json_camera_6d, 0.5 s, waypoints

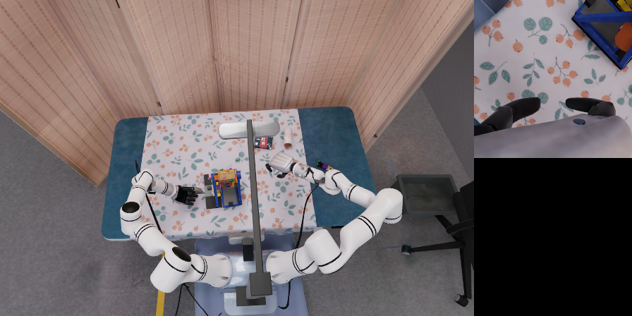R 175 71 1286, -21 60 77, -77 -59 25, 30, tips -8 97 121, -21 121 148, -26 82 95, -39 82 75, -56 86 66. L -173 161 1346, 93 -34 13, -1 36 93, 26, tips 15 94 115, 38 124 140, 39 81 90, 54 82 79, 65 87 60. Camera 1359, -2 -46 -89
{"right": {"position": [0.175, 0.071, 1.286], "rotation": [-0.602, 0.546, -0.583, -0.771, -0.587, 0.246], "gripper": 0.030, "thumb": [-0.008, 0.097, 0.121], "index": [-0.021, 0.121, 0.148], "middle": [-0.026, 0.082, 0.095], "ring": [-0.039, 0.082, 0.075], "little": [-0.056, 0.086, 0.066]}, "left": {"position": [-0.173, 0.161, 1.346], "rotation": [0.364, 0.871, -0.331, -0.005, 0.358, 0.934], "gripper": 0.026, "thumb": [0.015, 0.094, 0.115], "index": [0.038, 0.124, 0.140], "middle": [0.039, 0.081, 0.090], "ring": [0.054, 0.082, 0.079], "little": [0.065, 0.087, 0.060]}}

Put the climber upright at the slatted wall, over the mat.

{"right": {"position": [0.232, 0.065, 1.317], "rotation": [-0.768, 0.372, -0.521, -0.581, -0.747, 0.323], "gripper": 0.037, "thumb": [-0.008, 0.097, 0.121], "index": [-0.021, 0.121, 0.148], "middle": [-0.026, 0.082, 0.095], "ring": [-0.039, 0.082, 0.075], "little": [-0.056, 0.086, 0.066]}, "left": {"position": [-0.174, 0.161, 1.346], "rotation": [0.364, 0.871, -0.331, -0.006, 0.358, 0.934], "gripper": 0.032, "thumb": [0.015, 0.094, 0.114], "index": [0.038, 0.123, 0.139], "middle": [0.039, 0.081, 0.090], "ring": [0.054, 0.082, 0.079], "little": [0.065, 0.087, 0.060]}}
